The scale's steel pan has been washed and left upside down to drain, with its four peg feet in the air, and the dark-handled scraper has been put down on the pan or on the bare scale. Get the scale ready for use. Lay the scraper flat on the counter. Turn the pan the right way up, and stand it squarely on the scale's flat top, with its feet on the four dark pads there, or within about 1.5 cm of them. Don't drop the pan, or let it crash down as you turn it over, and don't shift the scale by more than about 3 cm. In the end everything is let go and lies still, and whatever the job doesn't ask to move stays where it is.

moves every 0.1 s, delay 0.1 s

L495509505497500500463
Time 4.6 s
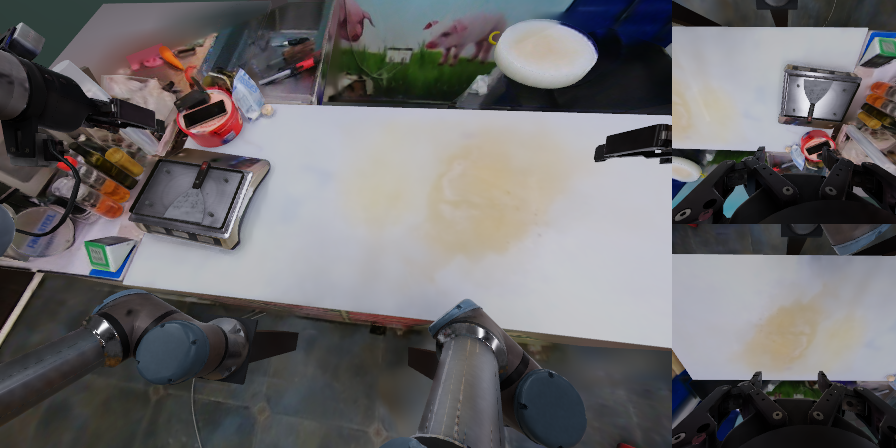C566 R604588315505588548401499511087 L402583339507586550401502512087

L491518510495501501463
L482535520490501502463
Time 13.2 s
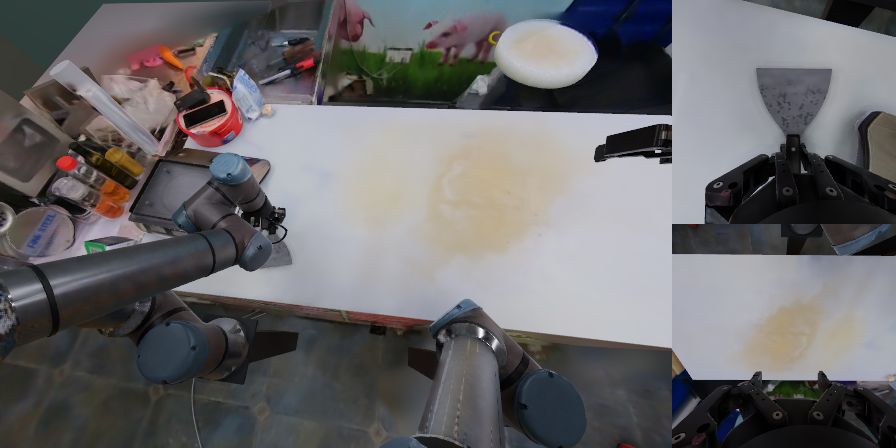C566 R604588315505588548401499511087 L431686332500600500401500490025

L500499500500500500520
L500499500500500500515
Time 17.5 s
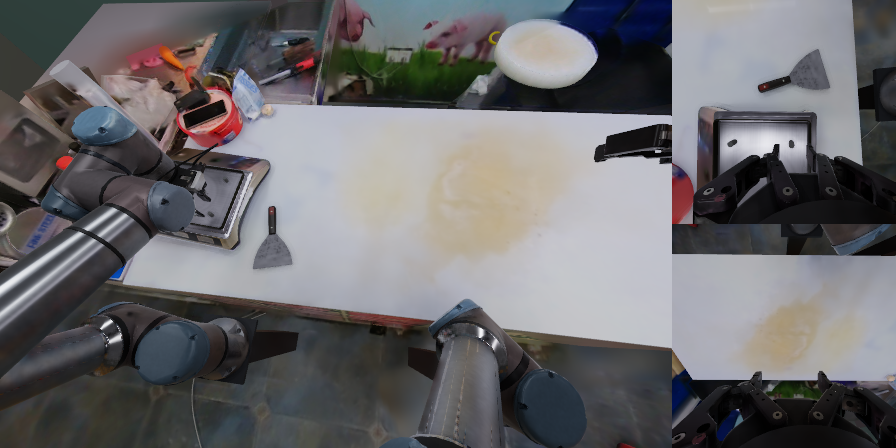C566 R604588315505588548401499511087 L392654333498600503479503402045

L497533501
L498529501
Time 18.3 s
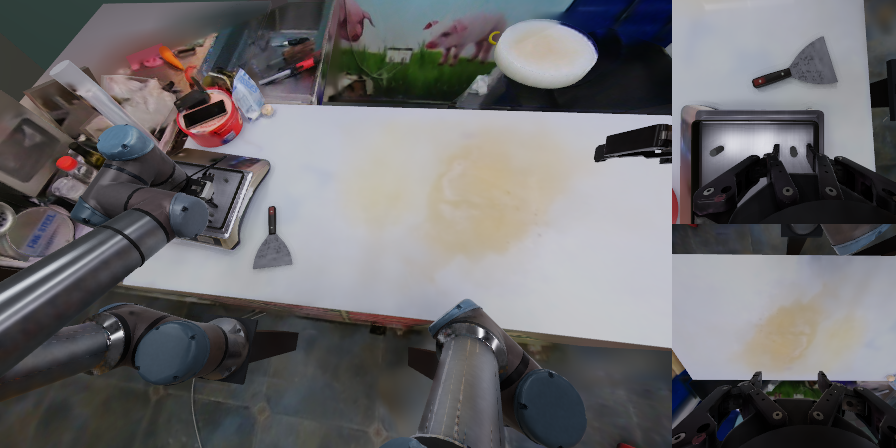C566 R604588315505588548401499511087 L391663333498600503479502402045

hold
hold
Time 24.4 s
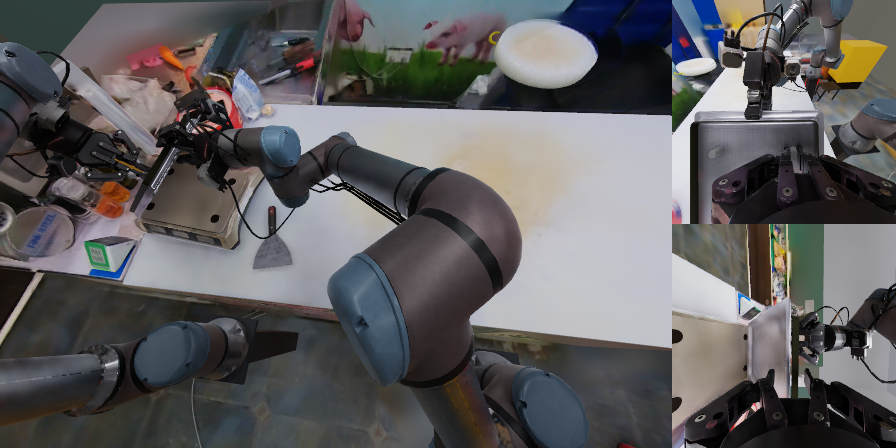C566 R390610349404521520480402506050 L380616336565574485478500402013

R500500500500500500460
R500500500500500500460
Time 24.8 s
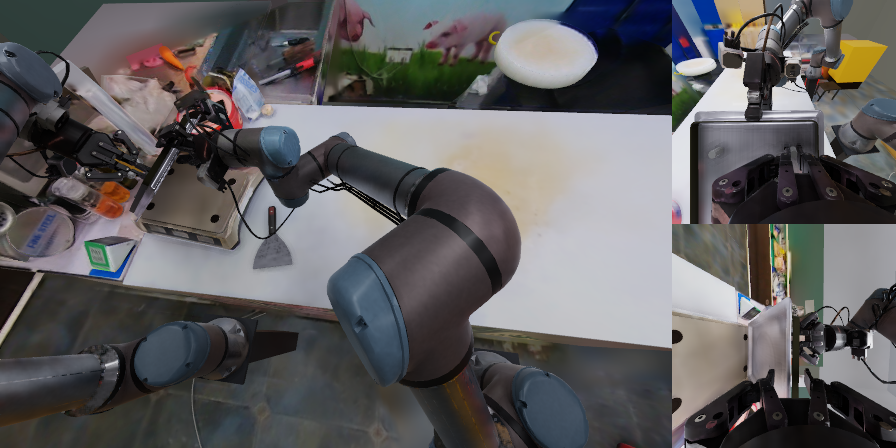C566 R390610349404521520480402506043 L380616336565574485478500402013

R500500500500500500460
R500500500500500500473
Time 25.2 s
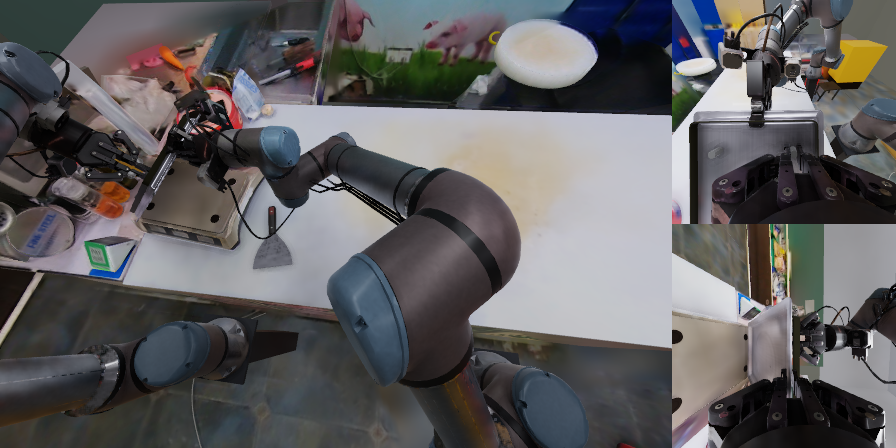C566 R390610349404521520480402506009 L380616336565574485478500402013

R500499500500500500491
R500499500500500500491
R500499500500500500491 L500500500500500500538
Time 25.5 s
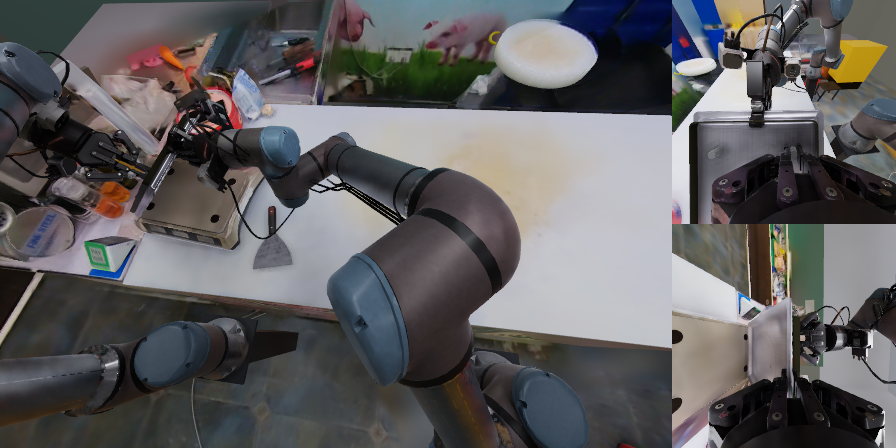C566 R390610349404521520480402506009 L380616336565574485478500402013

L500500500500500500538
L500500500500500500538
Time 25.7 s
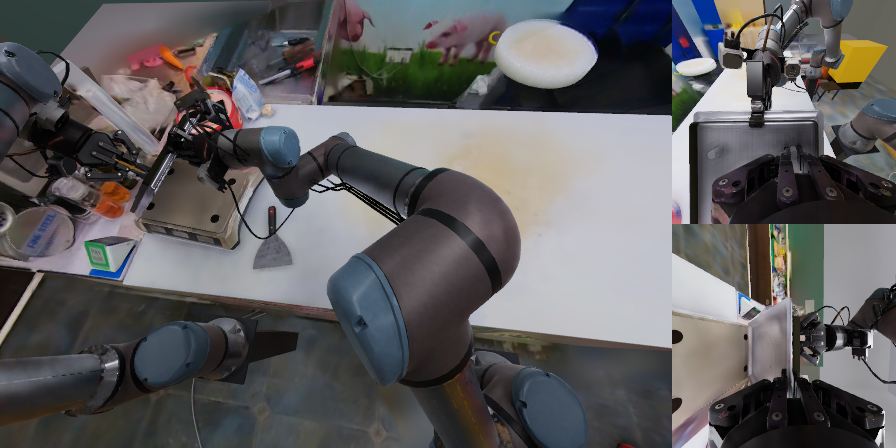C566 R390610349404521520479402506009 L380616336565574485478500402018

L500500500500500500538
L500500500500500500528
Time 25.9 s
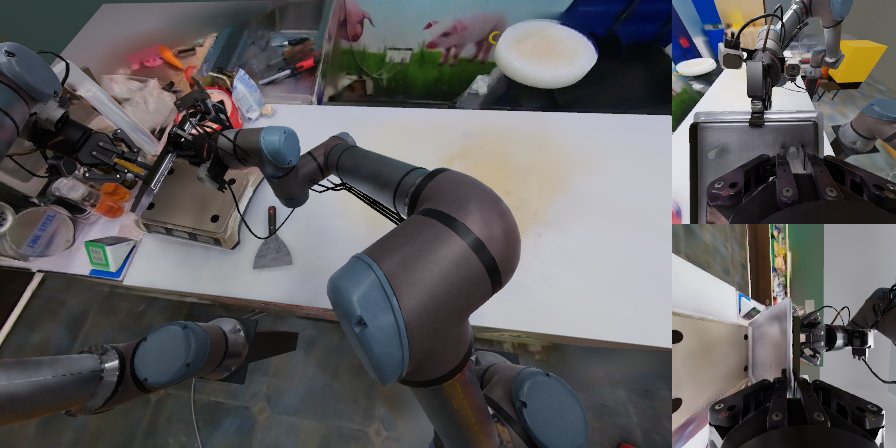C566 R390610349404521520479402506009 L380616336565574485478500402038

L500500500500500500512
hold
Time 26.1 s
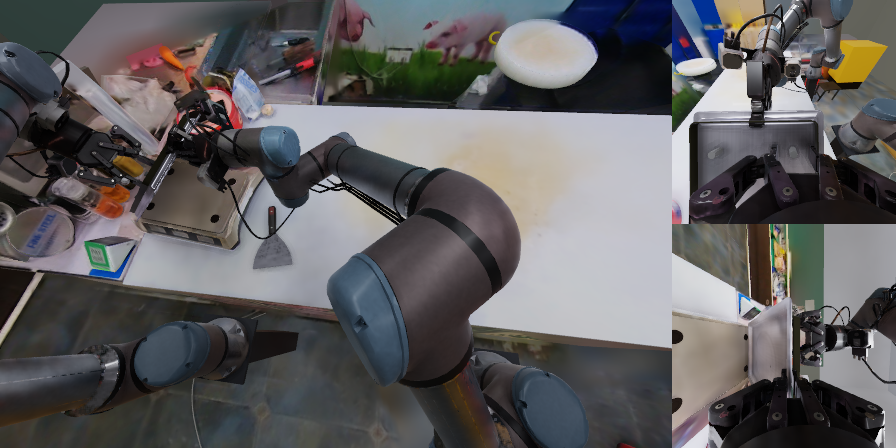C566 R390610349404521520479402506009 L380616336565574485478500402051

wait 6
L493492502
L486484503
L472468506501500502500
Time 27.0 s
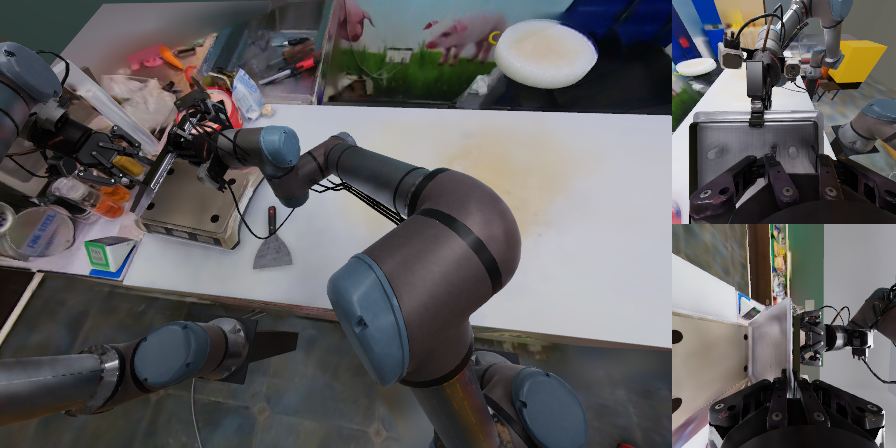C566 R390610349404521520479402506009 L379614336565574485478500402050

L459455507502499504500
L448443504508498515500
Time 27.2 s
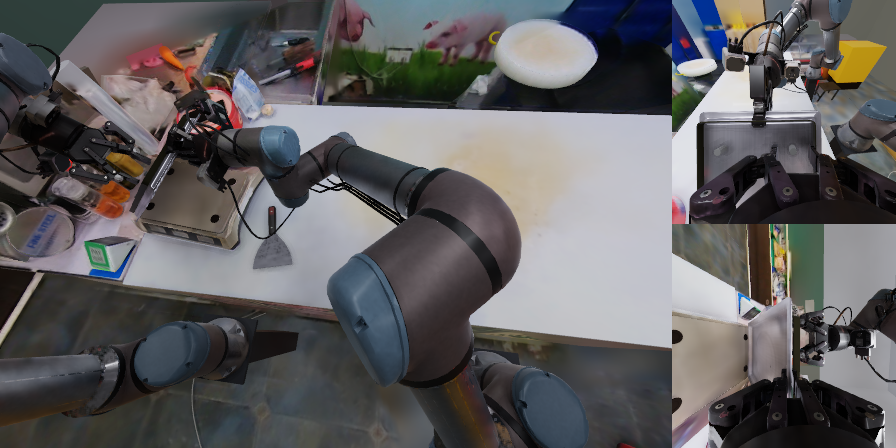C566 R390610349404521520480402506009 L376611337565575486478500402050

L440434500513497525500
R501490500500500498491 L442436494518495536500
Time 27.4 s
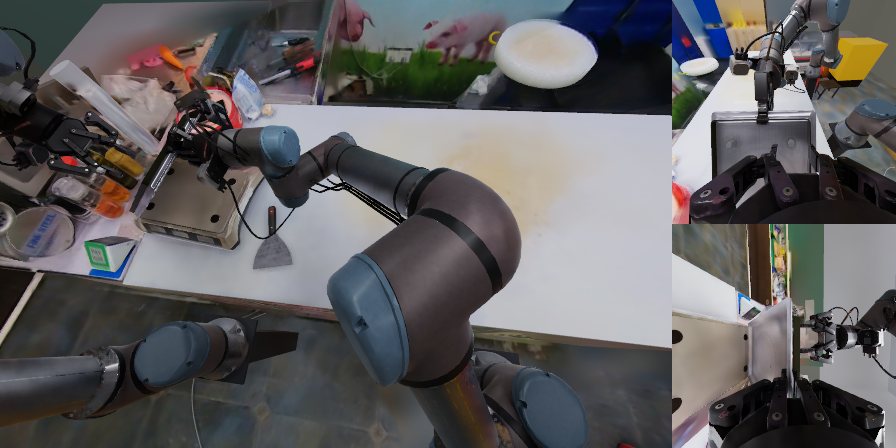C566 R390610349404521520479402506009 L368602337558581490479503402050

R501480500500500495491 L446439489523494544500
R505463499499500490491 L454447487523494545500
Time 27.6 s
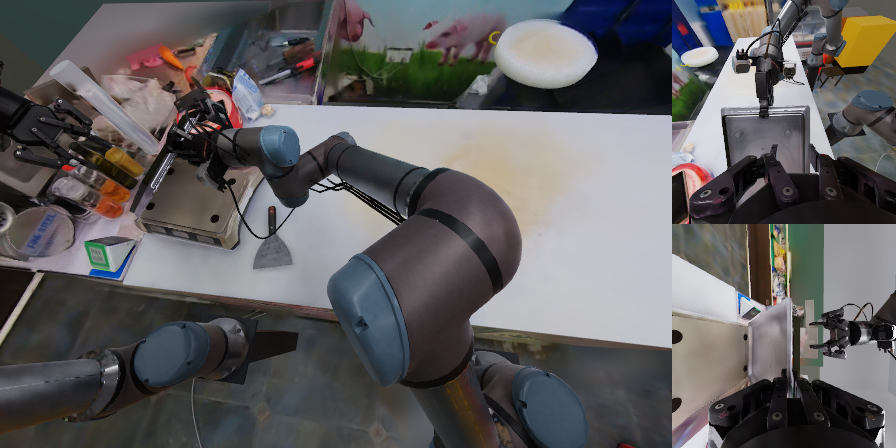C566 R390609349405522520479402506009 L363597336547588496480506402050

R509448499498500486491 L462454487523494544500
R526444496495501480491 L470465489519495536500
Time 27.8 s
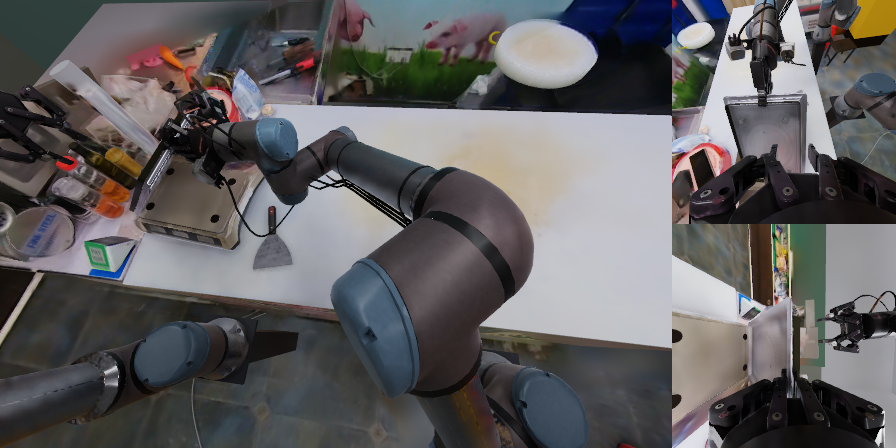C566 R390602349406528520473404507009 L357589334525597508480513403050

R542443493493501475491 L477473491515496528500
R560450490490502471491 L485482494510497519500
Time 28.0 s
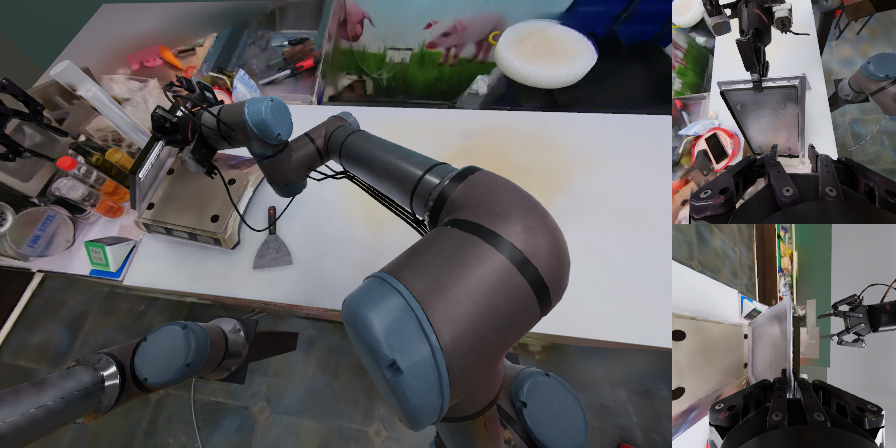C566 R394595349409537520464407509009 L354585333512598515480517404050

R574456488489503468491 L491490497506498511500
R583461486487504467491 L495495498504499506500
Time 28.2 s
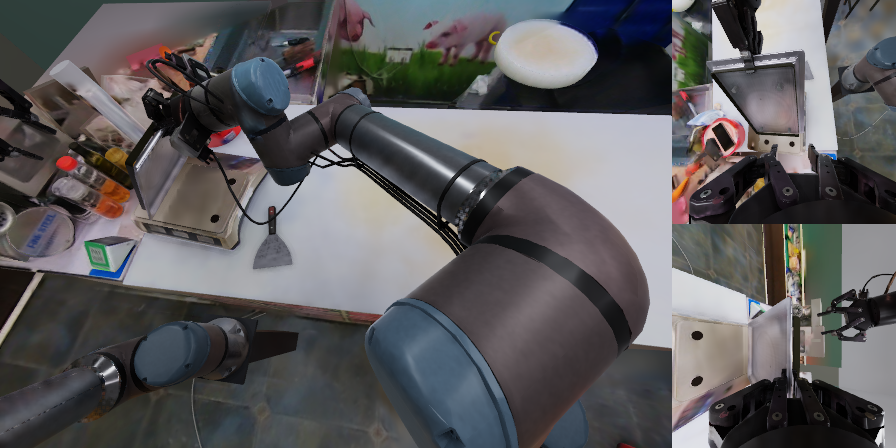C566 R400590348414547519455412513009 L352584333507598518479519404050

R590465484486505466491 L497498499502499503500
R598470483480512466491
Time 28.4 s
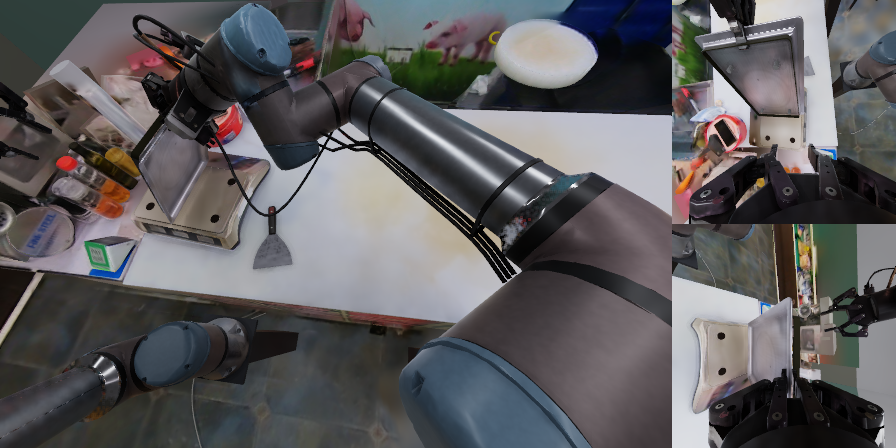C566 R410586347421559518444419518009 L352583332505598519479520404050

R606475481476519466491
R607484481471529470491
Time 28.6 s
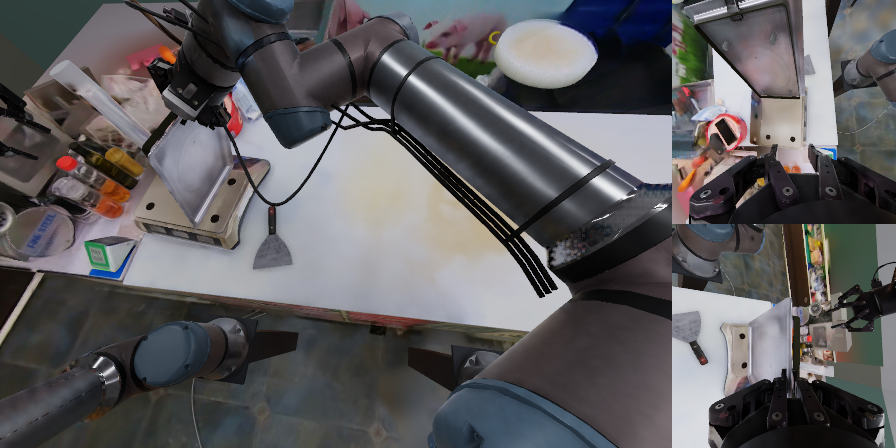C566 R425582345435574517432433531009 L352583332504598519480520404050

R607492481467537473491
R600499482466545478492
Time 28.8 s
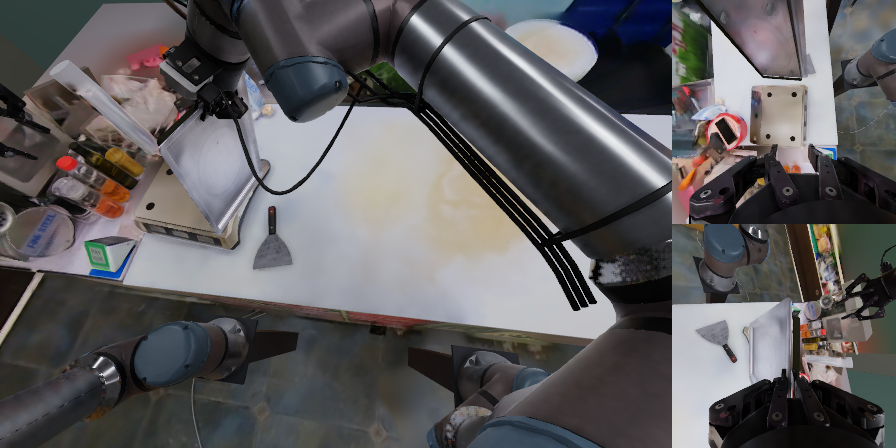C566 R434580343444581515430443544009 L352583332504598520480520404050

R593503484466550482492
R581505486467554486492
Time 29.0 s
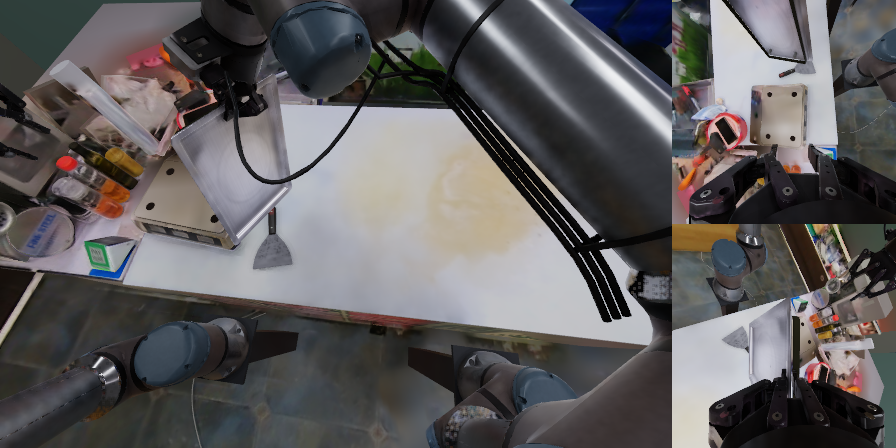C566 R449580341456589513439460569009 L352583332504598520480520404050

R570505488469556489492
R556504490472558493492
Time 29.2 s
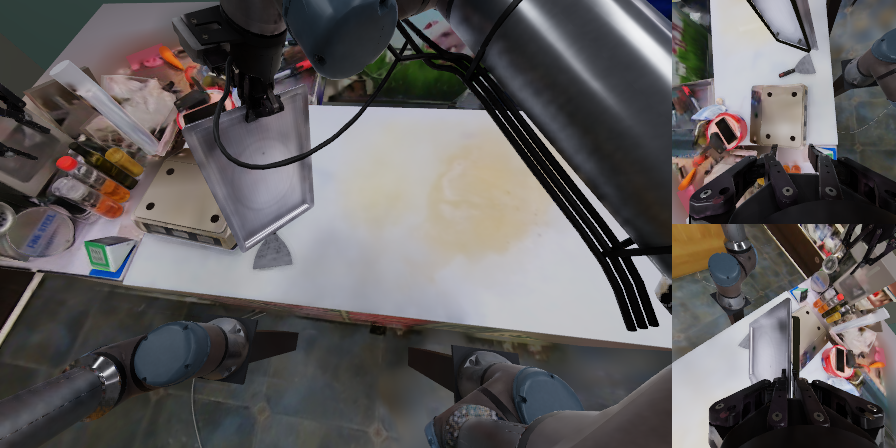C566 R456581340462592510451470582009 L352583332504598520480520404050

R545503492474559496492
R534504494476561499492
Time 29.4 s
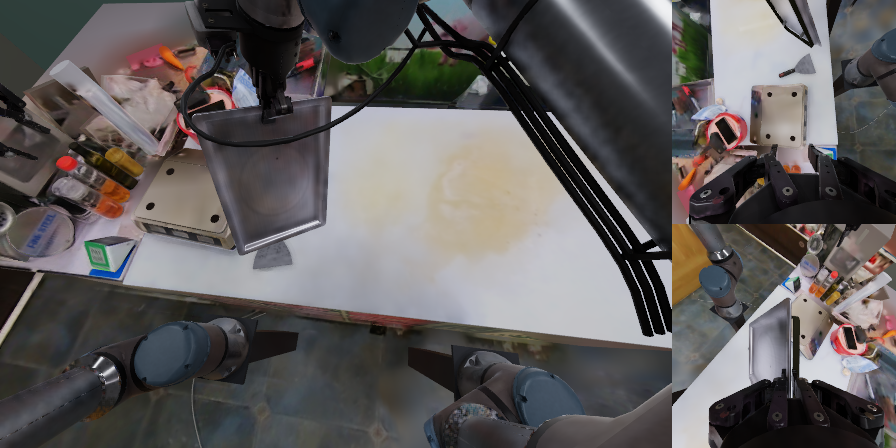C566 R462581339467594508472482594009 L352583332504598520480520404050

R527505496477561501492
R519510497477562503492
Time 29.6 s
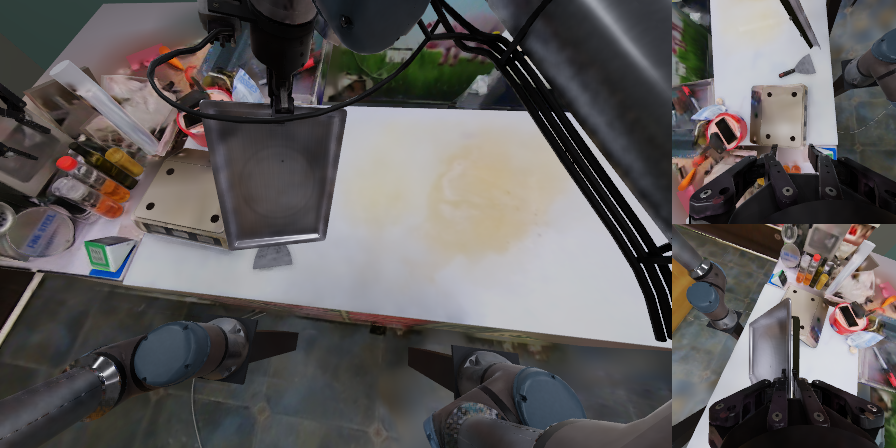C566 R466581338469595508497491600009 L352584332504598519480520404050

R514513498478562504492
R509516498478562506492
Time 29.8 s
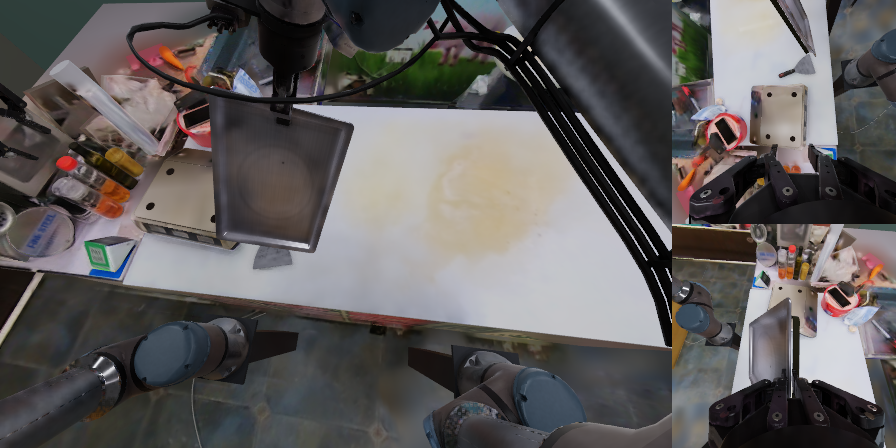C566 R469582338470595507529502596009 L352584332504598519480520404050

R505518499478562508492
R502519499478561510492
